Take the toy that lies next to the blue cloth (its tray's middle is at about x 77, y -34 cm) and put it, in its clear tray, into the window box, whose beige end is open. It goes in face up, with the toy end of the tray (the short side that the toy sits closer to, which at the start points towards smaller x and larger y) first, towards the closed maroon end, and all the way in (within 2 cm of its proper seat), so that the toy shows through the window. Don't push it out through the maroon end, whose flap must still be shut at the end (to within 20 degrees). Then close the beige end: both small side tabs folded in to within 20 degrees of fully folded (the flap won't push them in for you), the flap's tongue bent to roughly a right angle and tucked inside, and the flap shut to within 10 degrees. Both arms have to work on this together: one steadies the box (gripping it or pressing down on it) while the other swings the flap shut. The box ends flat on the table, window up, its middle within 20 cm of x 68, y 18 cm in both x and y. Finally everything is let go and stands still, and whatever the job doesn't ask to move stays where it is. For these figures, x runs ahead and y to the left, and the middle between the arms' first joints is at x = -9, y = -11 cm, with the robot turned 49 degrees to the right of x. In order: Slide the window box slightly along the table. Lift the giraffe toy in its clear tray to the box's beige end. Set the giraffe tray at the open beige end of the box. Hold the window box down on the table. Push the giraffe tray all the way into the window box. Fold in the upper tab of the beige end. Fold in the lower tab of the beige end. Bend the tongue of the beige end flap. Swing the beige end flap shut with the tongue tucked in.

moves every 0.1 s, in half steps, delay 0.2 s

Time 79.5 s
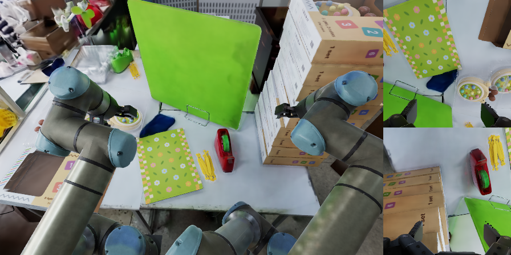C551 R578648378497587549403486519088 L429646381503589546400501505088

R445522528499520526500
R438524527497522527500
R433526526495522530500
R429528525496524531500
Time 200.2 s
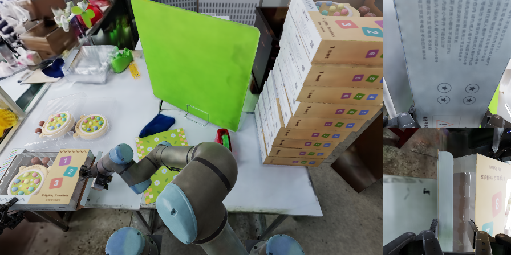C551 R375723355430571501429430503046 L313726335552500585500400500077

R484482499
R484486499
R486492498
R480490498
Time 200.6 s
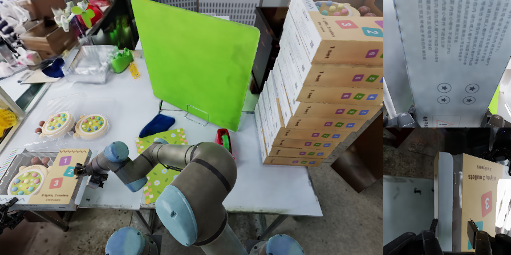C551 R371719355430571501429430503046 L313726335552500585500400500077

R483492498
R484492499
R487494499
R487496499
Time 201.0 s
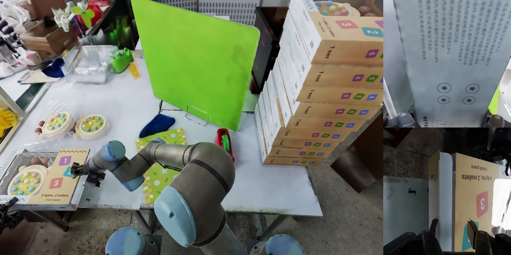C551 R368718355429571501429429503046 L313726335552500585500400500077

R489496498
R489496498
R489498498
R490498499
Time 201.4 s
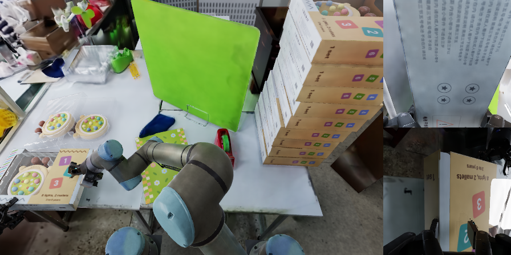C551 R366717355429571501429429503046 L313726335552500585500400500077

R491498498
R494498497
R494498497
R493498499
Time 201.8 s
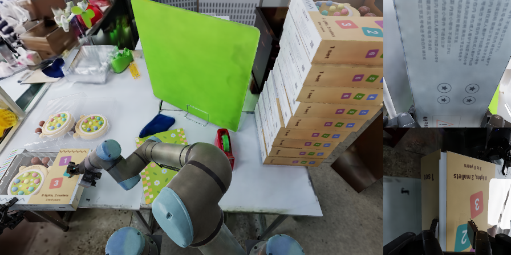C551 R365717355429571501429429503046 L313726335552500585500400500077

R493498499
R493500499
R494500497
R494500497
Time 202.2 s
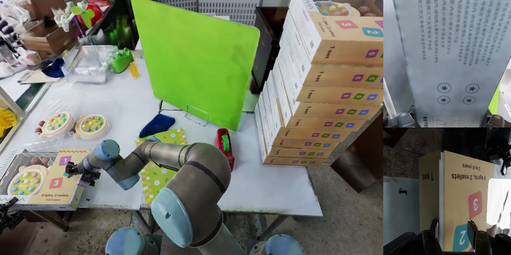C551 R364716355429571501429429503046 L313726335552500585500400500077

R494498497
R493498499
R491498498
R493500499
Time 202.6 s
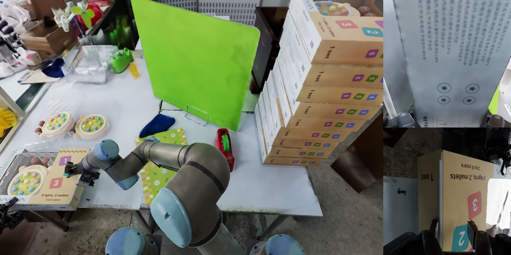C551 R363716355429571501429429503046 L313726335552500585500400500077

R494500497
R496500499
R497498497
R498498496
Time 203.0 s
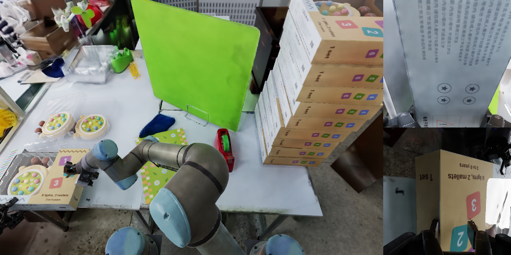C551 R362716356430571501429429503046 L313726335552500585500400500077

R498498496
R498498496
R497498495
R497498495
R498498496
R498498496
R498498496
R498498496
R497498495
R497498495
R498498496
R507490495
R515482495
R522472496
R523470499
R523470499
R523470499
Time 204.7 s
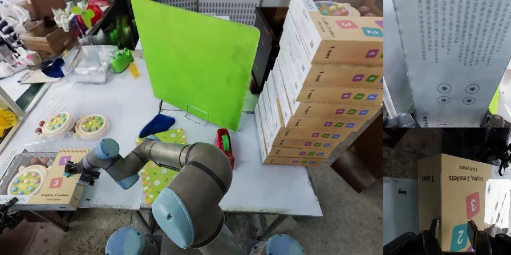C551 R365714355430571501429430503046 L313726335552500585500400500077

R523470499
R520474499
R517476499 L500510500
R517476499 L500518500
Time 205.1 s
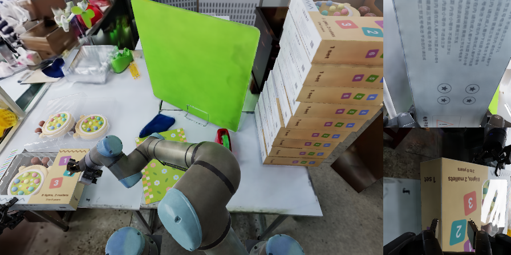C551 R369710355430571501429430503046 L313726335552500585500400500077

R518476498 L500526500
R517476499 L500526500
R517478499 L500524500
R514480499 L500520500
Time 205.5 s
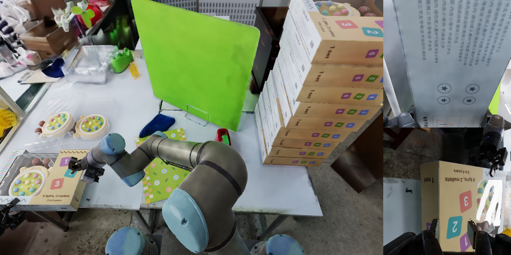C551 R372707355430571501429430503046 L313728335552500585500400500077

R514482499 L500518500
R511484499 L500516500
R511484499 L500516500
R510486498 L500514500
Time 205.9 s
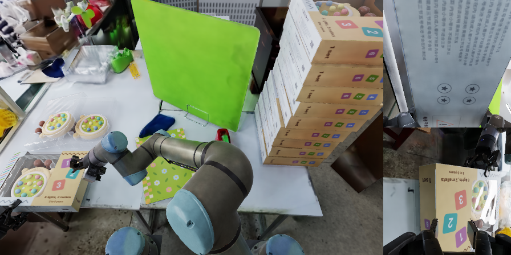C551 R374704355430571501429430503046 L313732335552500585500400500077

R507486498 L500514500
R507486498 L500512500
R507488498 L500512500
R507488498 L500510500
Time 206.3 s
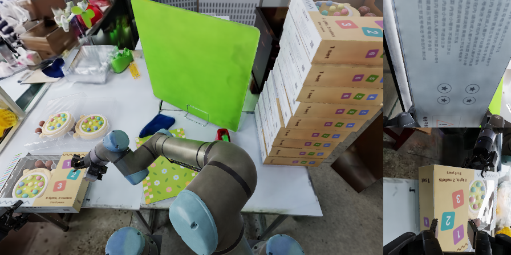C551 R376702355430571501429430503046 L313734335552500585500400500077

R506490500 L500510500
R506488500 L500510500
R504492498 L500508500
R501492499 L500506500
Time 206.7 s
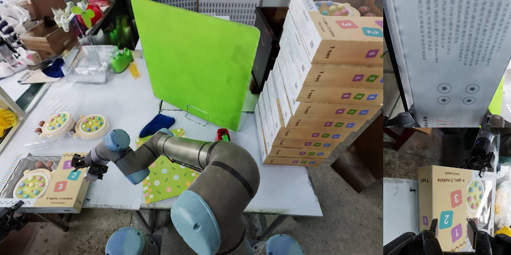C551 R377701355430571501429430503046 L313735335552500585500400500077

R500494500 L497506500
R500494500 L499508501
R500494500 L500508500
R500494500 L500508500
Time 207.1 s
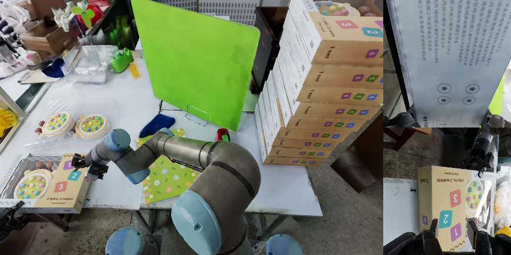C551 R377701355430571501429430503046 L313736335553500585500400500077

R500494500 L500506500
L499506499
L499506499
L499508499
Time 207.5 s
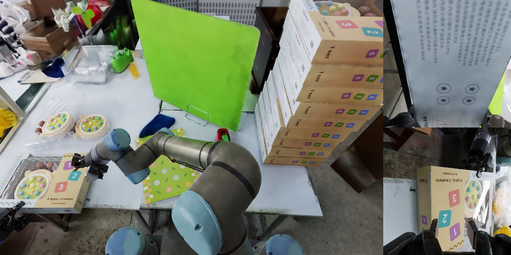C551 R377700355429571501429429503046 L313737335553500585499400500077

L500508500
L499508499
L499506499
L499504499
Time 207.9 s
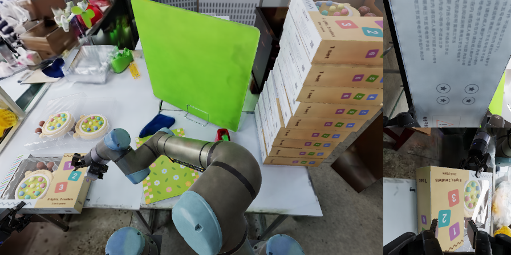C551 R377700355429571501429429503046 L313738335553500585500400500077

hold
hold
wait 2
L500500500500500500514
L500500500500500500511
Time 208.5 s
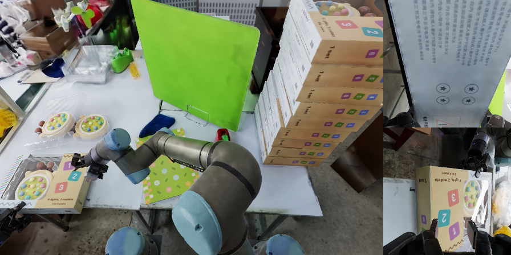C551 R377700355429571501429429503046 L313738335553500585500400500077

L500500500500500500511
L500500500500500500506
hold
hold
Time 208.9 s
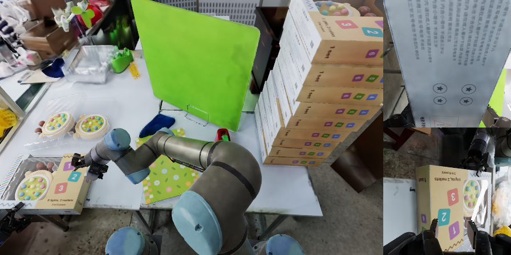C551 R377700355429571501429429503046 L313738335553500585500400500087

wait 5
L492500490
L488500481
L483500471
L486500474
L485500475
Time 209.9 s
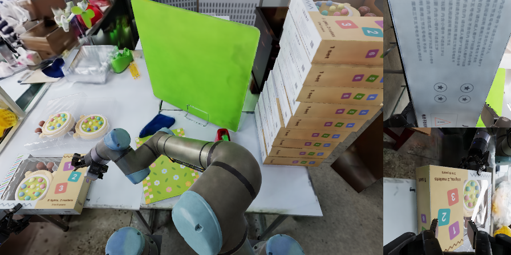C551 R377700355429571501429429503046 L311738333553500585500400500087

L487500478
L490500481
L491500484
L492500485
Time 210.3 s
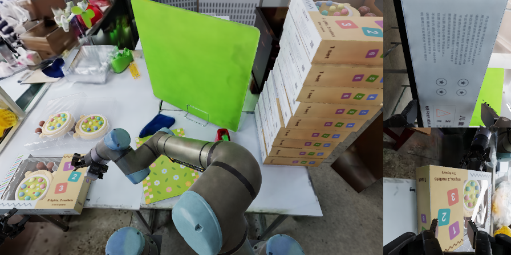C551 R377700355429571501429429503046 L309738329553500585500400500087

L492500485
L494500486
L492500488
L494500489
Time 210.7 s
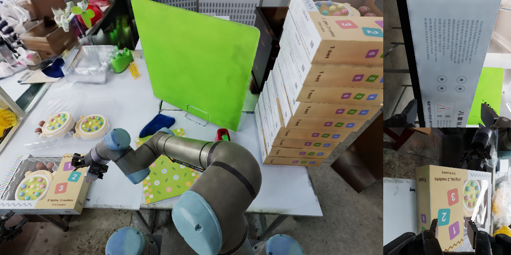C551 R377700355429571501429429503046 L307739326553500585500400500087

L495500490
L495500490
L495500490
L497500492
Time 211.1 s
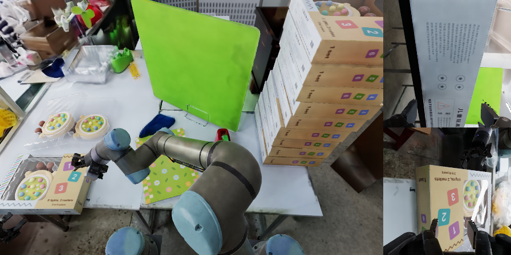C551 R377700355429571501429429503046 L306739324553500585500400500087

L497500495
L497500495
L497500495
L498500493
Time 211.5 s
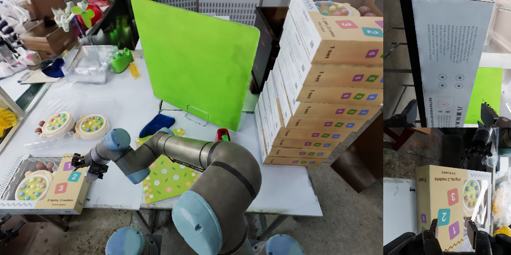C551 R377700355429571501429429503046 L305739323553500585500400500087

L497500495
L497500495
L498500496
L500500494
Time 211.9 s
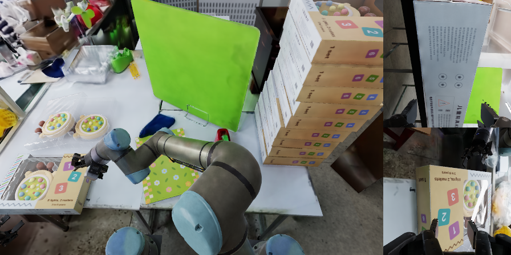C551 R377700355429571501429429503046 L304739322553500585500400500087

L498500496
L497500495
L497500495
L498500493
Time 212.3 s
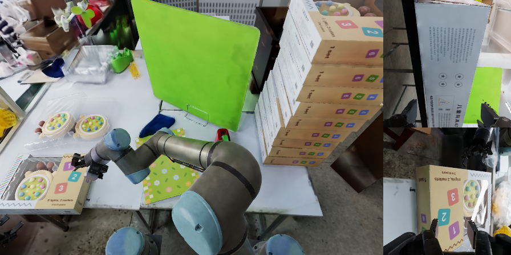C551 R377700355429571501429429503046 L304739321553500585500400500087

hold
hold
hold
hold
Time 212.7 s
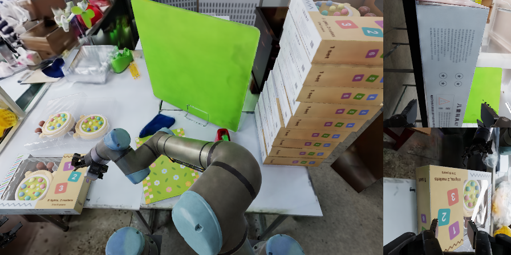C551 R377700355429571501429429503046 L304739320553500585500400500087

hold
hold
hold
hold
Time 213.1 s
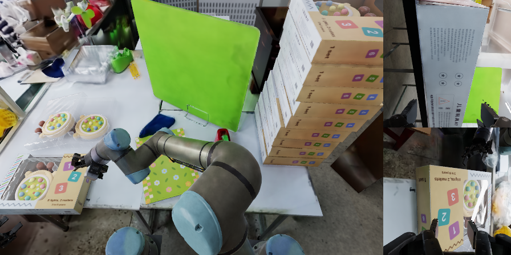C551 R377700355429571501429429503046 L304739320553500585500400500087

hold
hold
hold
hold
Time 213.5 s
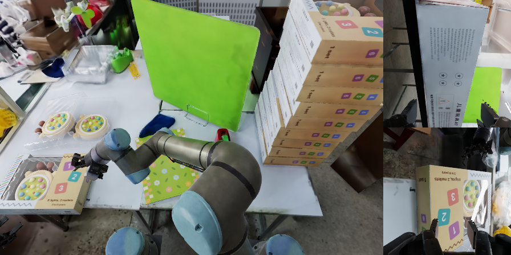C551 R377700355429571501429429503046 L304739320553500585500400500087

hold
hold
hold
hold
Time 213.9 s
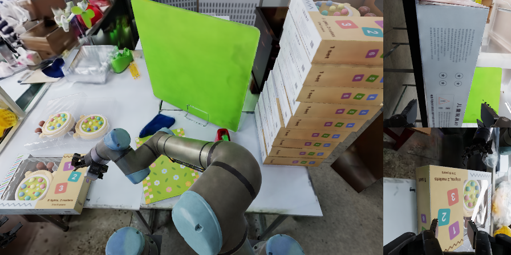C551 R377700355429571501429429503046 L304739320553500585500400500087

done
